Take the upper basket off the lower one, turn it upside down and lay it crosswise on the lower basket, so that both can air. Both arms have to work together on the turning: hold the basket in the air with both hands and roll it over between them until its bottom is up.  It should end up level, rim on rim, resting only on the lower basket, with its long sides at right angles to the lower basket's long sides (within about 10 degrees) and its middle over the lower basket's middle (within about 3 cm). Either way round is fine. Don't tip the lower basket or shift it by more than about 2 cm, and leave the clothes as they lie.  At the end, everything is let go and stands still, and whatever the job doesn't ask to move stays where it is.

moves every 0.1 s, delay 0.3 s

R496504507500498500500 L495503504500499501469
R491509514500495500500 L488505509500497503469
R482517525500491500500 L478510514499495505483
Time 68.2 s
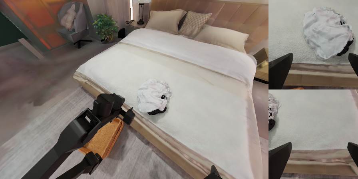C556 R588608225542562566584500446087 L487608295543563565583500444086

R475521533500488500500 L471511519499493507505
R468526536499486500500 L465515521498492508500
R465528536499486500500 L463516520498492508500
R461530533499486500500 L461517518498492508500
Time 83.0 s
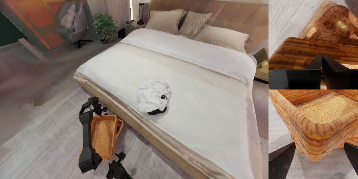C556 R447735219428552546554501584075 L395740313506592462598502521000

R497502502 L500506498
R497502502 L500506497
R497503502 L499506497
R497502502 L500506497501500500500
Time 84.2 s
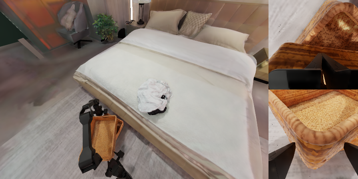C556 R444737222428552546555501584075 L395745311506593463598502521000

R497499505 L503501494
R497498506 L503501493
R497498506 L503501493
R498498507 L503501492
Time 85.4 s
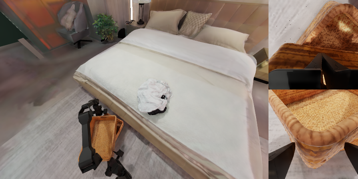C556 R442739222428554543553503585076 L395744311504594465598503520000

R498496506 L504504492
R499496506 L504503492
R498495507 L504503492
R499496506 L504503492
R499496506 L504504492497500498500
R499496506 L504503493
R499496506 L504503493
R498496505 L504503493
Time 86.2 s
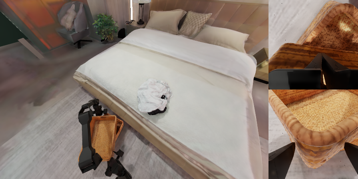C556 R442739222428554543553503585076 L395744311504594465598503520000

R499496506 L504503492
R498495506502500501495 L503501492
R499493506502500501495 L503500492
R498489507502501501495 L504497492
R499487507502501501505 L504494492
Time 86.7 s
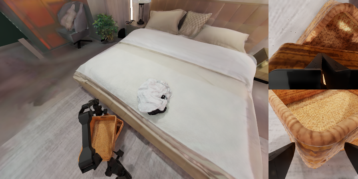C556 R442739222428554543553503585076 L395744311504594465598503520000

R498482507 L503490493
R497478507 L503487494
R496481507 L503490495
R495486507502501502500 L502497495
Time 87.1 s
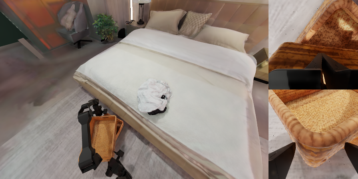C556 R444738221429556542552502585074 L395741310505593464598502520000

R496491506 L503501494
R497492507502501502500 L502501495
R496492508502501503500 L503502494
R496491507502501503500 L503502494
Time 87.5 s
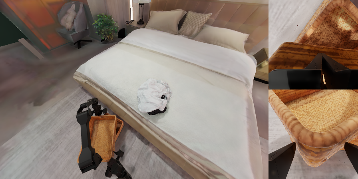C556 R444735222429556543552502585074 L395738310505593464598502520000

R496491507502501502500 L503502494
R497493507 L503502495
R496492507502501502500 L502501495
R496492507502501502500 L502501495
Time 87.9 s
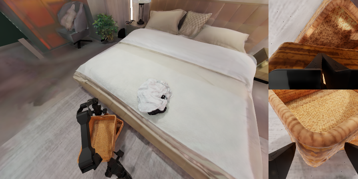C556 R444735222429556542552502585074 L395738310505593464598502520000

R496491508502501502500 L503502494
R496491508502501502500 L503502495
R496491508503501503500 L503502495
R496492508503501503500 L502502494
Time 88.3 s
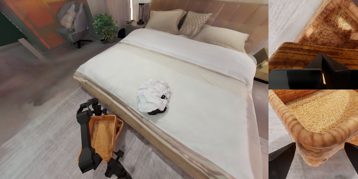C556 R444735221429556542552502585074 L395738310505593464598502520000

R496491507502501502500 L503502494
R496491507 L503502494
R496491507502501502500 L502501495
R496492507503501502500 L502502495
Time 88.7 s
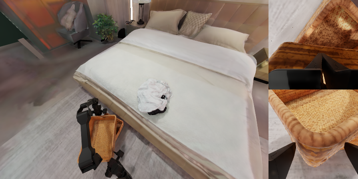C556 R444735222429556542552502585074 L395738310505593464598502520000

R496492507502501502500 L502502495
R495489509504500502500 L500496496499499500500
R496487512506500502500 L499491496499498500500
R496486513506500502500 L498489496
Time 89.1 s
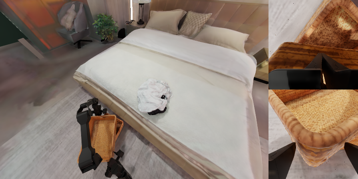C556 R444735221429556542552502585074 L395738310505593464598502520000

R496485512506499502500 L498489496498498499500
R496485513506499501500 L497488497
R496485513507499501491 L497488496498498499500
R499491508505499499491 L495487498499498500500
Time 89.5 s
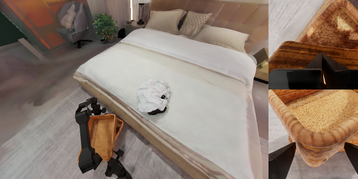C556 R443733223428554544551498586070 L394734310505593464598503522000

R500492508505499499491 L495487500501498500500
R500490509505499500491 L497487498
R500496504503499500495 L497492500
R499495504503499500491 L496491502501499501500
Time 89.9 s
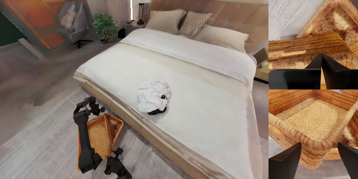C556 R442728228427550547550492586057 L393730309508593463597502524000

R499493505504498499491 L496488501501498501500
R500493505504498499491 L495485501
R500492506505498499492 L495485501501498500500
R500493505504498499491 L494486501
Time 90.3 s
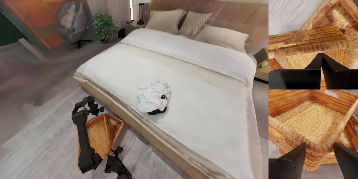C556 R442725230427547549549487586033 L392725309508593464597502526000

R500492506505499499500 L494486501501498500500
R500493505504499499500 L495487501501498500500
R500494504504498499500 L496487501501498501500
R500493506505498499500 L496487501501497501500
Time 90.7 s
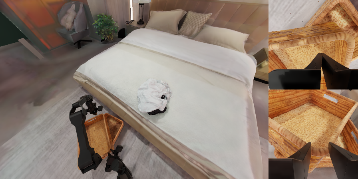C556 R442722233426545550546481586028 L389719309509593465596502528000

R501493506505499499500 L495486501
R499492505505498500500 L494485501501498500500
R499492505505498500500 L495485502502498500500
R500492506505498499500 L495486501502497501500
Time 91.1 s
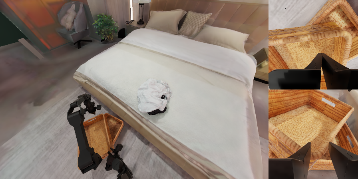C556 R442720235426543551544475586028 L388714310509594466595502532000

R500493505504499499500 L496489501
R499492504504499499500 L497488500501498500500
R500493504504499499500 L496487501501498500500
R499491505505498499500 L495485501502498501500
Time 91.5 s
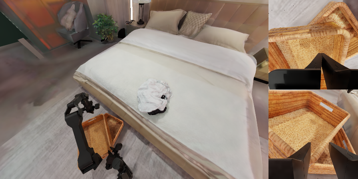C556 R442717237425540552542469585028 L386709311510594469594502535000

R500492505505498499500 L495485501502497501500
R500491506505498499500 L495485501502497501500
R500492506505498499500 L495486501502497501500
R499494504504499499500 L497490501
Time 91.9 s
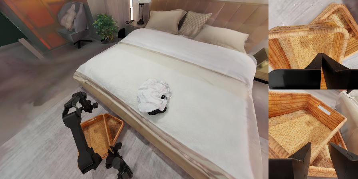C556 R442715238424539553540464584028 L384704311510595470593502537000

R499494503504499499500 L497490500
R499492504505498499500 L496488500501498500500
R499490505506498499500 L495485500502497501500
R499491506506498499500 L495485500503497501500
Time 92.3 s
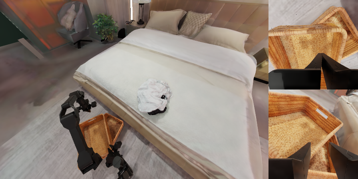C556 R442712240423536553538459583028 L383700311510596472592502540000

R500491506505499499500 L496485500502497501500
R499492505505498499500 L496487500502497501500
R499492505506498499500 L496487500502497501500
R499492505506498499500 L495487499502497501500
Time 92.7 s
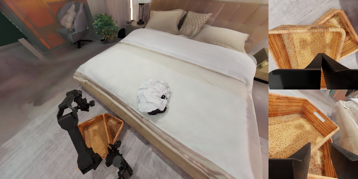C556 R441709242423533554535452580028 L381693311510596476590502543000

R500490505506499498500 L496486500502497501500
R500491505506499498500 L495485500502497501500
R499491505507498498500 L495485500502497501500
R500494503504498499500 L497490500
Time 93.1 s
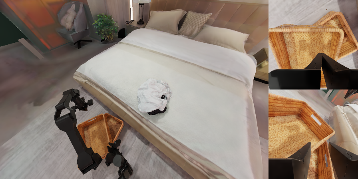C556 R441706244422530555533446577028 L379689311510597478588502547000

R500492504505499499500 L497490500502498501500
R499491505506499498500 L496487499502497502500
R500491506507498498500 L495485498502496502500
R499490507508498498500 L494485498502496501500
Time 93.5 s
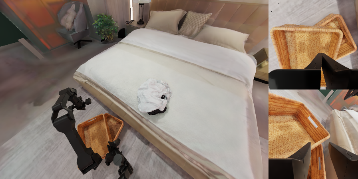C556 R441703246421528555530439574028 L378684311509598481587502550000

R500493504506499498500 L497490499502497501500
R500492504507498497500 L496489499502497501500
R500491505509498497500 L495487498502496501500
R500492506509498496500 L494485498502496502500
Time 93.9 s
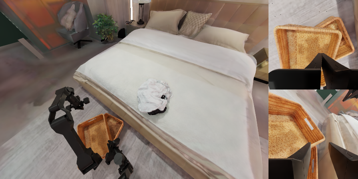C556 R441700248421525556527432568028 L376678310508598483584502554000

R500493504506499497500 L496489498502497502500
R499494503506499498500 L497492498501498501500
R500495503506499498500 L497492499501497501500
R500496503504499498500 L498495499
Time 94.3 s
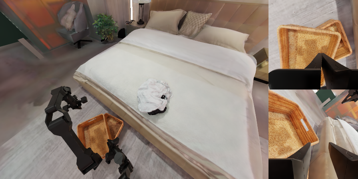C556 R441697250421522556521423561028 L374674310507599487581502558000

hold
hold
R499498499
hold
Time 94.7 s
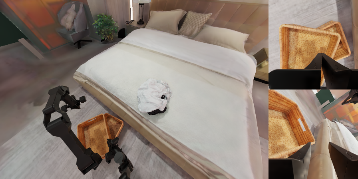C556 R441696251420521557519420557028 L373672309507599487580502561000

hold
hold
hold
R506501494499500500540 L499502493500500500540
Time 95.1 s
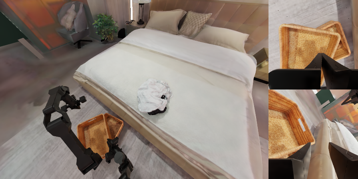C556 R441696251420521557519420557028 L373672309507599488580502561000

R512500488499500500540 L497503487500501500540
R523500479497500501540 L495506475500501499540
R530500474495501501523 L493508468501501500522
R532502472491502500511 L492510462501501500506
R530503472487502499500 L492511461
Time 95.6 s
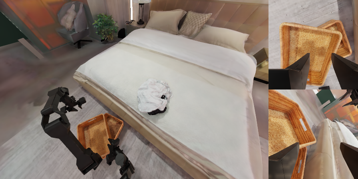C556 R444696247420522556519421558070 L373673306507599488580502560041

R526505474485502500500 L493512461501502500500
R523506477485503501500 L492512461502502500500
R520508480485503502500 L492513462502502499500
R518507481485503503500 L492514462502503499500
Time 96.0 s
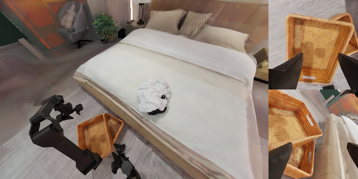C556 R457696237422529555521429568085 L370676291507599489581501559054

R516508483485504504500 L492514462503503500500
R514510483485504504500 L493515463503504500500
R513510485485504504500 L493516464503504499500
R512511485484504503500 L494517465503504499500
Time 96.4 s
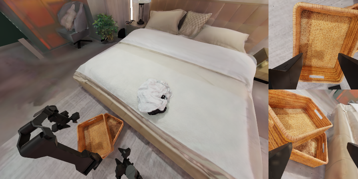C556 R466699228423539551527448581085 L367682273508599492583498556054

R510511486484504502500 L494518465503504499500
R510512487483504502500 L493518466503504499500
R508513488484505502500 L493521468503504499500
R507514489484505502500 L495523469503504499500
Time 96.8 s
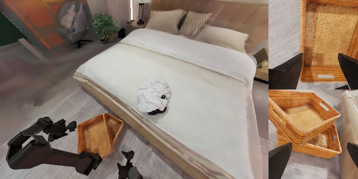C556 R471703222424547546534468588085 L364689259508600497586495551054

R507519487484506501500 L495527471503504499500
R506522487485506501500 L495529473503503499500
R502527489489504501500 L496530479
R500531491494502501500 L498529486
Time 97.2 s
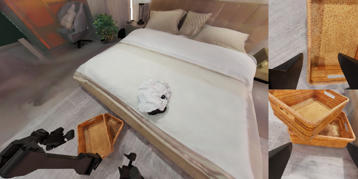C556 R474709218426555540541489591085 L362697246510600501588491546054

R498526494 L499523493
R497519497499499500500 L500517497
R498510500 L500508499
R499504501 L500502499
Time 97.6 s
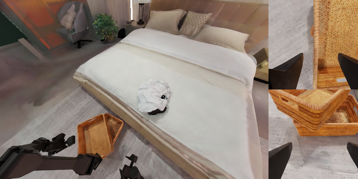C556 R474720213427558537544499590085 L361709240510599503589490545054

hold
hold
L501510500
L502519500
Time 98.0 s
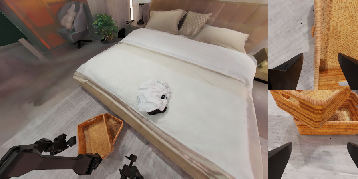C556 R473722214427558536544499590085 L361711240510599503589490545054

L505533501
L505541501500501500500
L506544500
L505542501
L503536502
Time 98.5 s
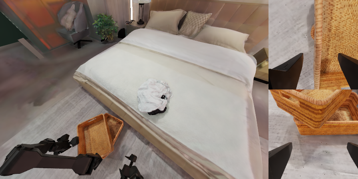C556 R473722214427559536544499590085 L363722240510599502589490544054

L503530502
L501521501
L502515500
L501507500500500500460
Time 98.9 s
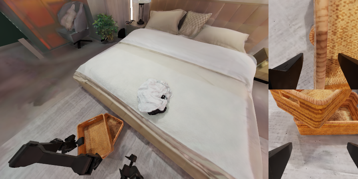C556 R473722214427559536544499590085 L365737241510599502589490544054

L500502500500501500460
L500500500500500500460
L500500500500500500482
L501500500500500500493
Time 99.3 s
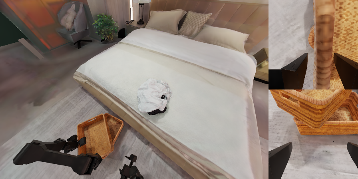C556 R474722214427559536544499590085 L365740241510599502589490544019

L501500500500500500493
L501500500500500500493
hold
hold
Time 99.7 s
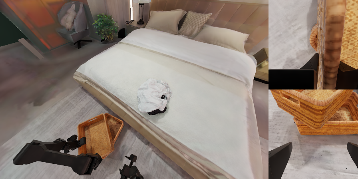C556 R474722214427559536544499590085 L364740241509600502589491544007

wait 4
L500498500501500496493
L500495500503500493493
L499490500504500492493
L500487501504500493493
L499484501503500495492
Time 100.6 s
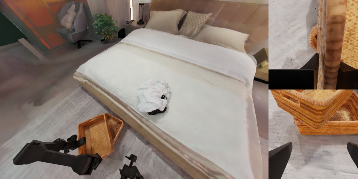C556 R474722214427559536544499590085 L365740241514599504589486544007

L499483501502500497492
L499489501
L499496500
hold
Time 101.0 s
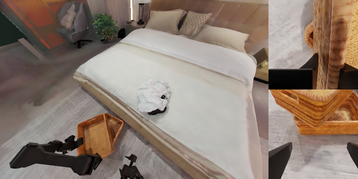C556 R474722214427559536544499590085 L365735240522597507588477543009

hold
hold
L499499501
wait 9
L503500499
L507500498
L514500496500502500492
L520500494
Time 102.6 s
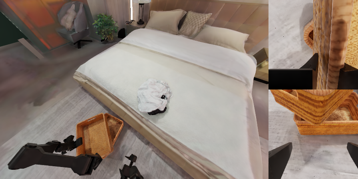C556 R474722214427559536544500590085 L365733241522597508587477543009

L524500492500503500492
L525500491
L524500492500503500492
L522500493
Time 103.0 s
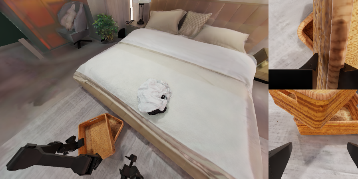C556 R474722214427559536544500590085 L371733239522597508588477541009

L516503495500502500492
L511506496
L505511498499501502492
L502515499498501504492
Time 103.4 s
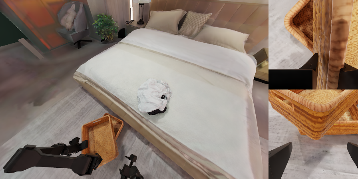C556 R474722214427559536544500590085 L381733236522597507590477537009

L501515500497501505492
L500512500497500506492
L501508499498499506492
L499506499498500506492
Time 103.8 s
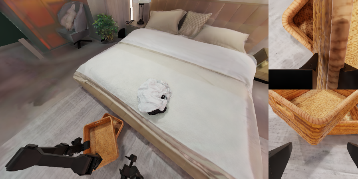C556 R474722214427559536544500590085 L381737236518598505591482536008

L499503499499500503538
L500501500499500501538
L500501499499500500532
L499501500499500500510
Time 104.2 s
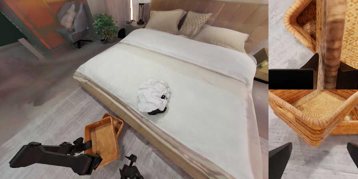C556 R474722214427559536544500590085 L381740236510599503592489537013

hold
hold
hold
hold
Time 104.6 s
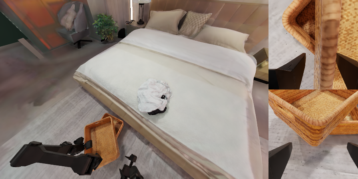C556 R474722214427559536544500590085 L382740236511599503592488537045

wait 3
L498485499
L496470499
L495455498
L495448497
R499501501 L500460510496500499500
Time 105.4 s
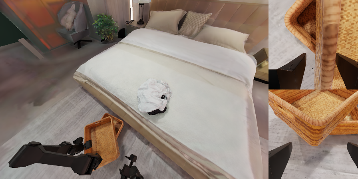C556 R474722214427559536544500590085 L380735236511599502592489538045

R497502501 L503475524492500498500
R497503502 L506486537488499498500
R497504501500500501500 L505490541486499499500
R496503502 L507493544485499498500
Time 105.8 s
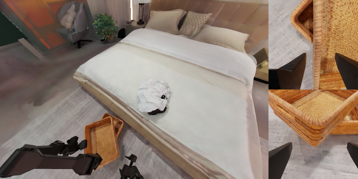C556 R473723214427559536544499590085 L380719239513599497592489538045

R496503502 L507495545485499497500
R496503502 L508497545485499497460
R497504502500499500500 L507498545486499498460
R497504501 L508500546487499498470
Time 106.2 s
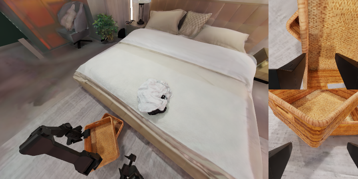C556 R472724214427558536544499590085 L382716254515597480591494540045

R496503501 L508500547487499497492
R496503501499499501500 L508502548488500498500
R496504502 L508503549490500498500
R496504502 L508506545493500499500
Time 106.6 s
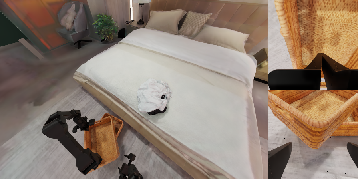C556 R470725215426558535543500590085 L385716273519590462591499542000

R497503501 L507507541496499499500
R498502501 L504510528
R499502501 L502511517
L501507507
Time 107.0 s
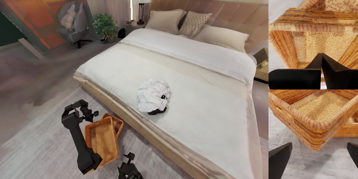C556 R469726216425557534542501591085 L388718291521584450591502541000

L501502502
hold
hold
hold
